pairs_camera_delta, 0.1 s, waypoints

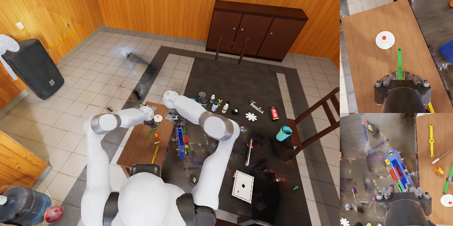R 71 102 1144, 20 60 77, -92 -15 35, 35. L -124 127 1330, 11 42 90, 85 42 -31, 23. Camera 1162, 2 -63 -77

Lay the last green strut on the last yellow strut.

R: position x=+0 y=+0 z=+0 grip=+1 | L: position x=+3 y=+15 z=-19 rotation rx=+2.1 ry=+5.9 rz=+8.7 grip=-23
